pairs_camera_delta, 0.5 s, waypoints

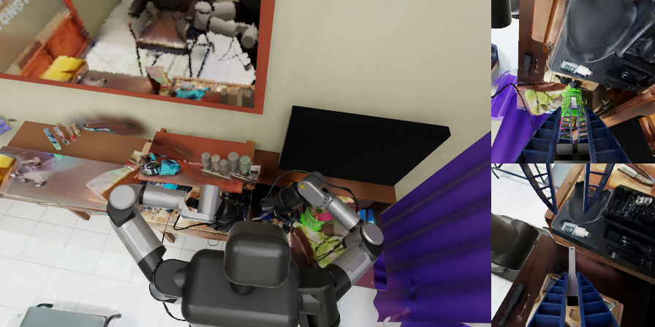R 76 234 1193, -62 54 57, -28 -83 48, 13. L -4 230 1139, 43 33 84, -29 -83 48, 30. Camera 1368, 2 -50 -86

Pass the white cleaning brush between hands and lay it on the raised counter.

R: position x=-31 y=-1 z=-20 rotation rx=+0.5 ry=-0.4 rz=-0.5 grip=-13 | L: position x=+0 y=+0 z=+0 rotation rx=+0.0 ry=+0.0 rz=-0.1 grip=-1
